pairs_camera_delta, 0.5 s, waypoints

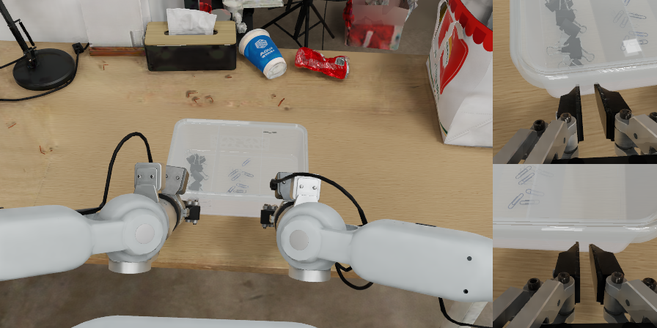R 61 92 1010, -10 0 100, 99 5 10, 12. L -110 81 1011, 16 0 99, 99 6 -16, 13. Camera 865, 1 -66 -75

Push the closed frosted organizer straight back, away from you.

R: position x=+5 y=-50 z=+39 rotation rx=+0.9 ry=+0.9 rz=+0.6 grip=+1 | L: position x=-6 y=-43 z=+38 rotation rx=-0.1 ry=-0.6 rz=-0.2 grip=-1
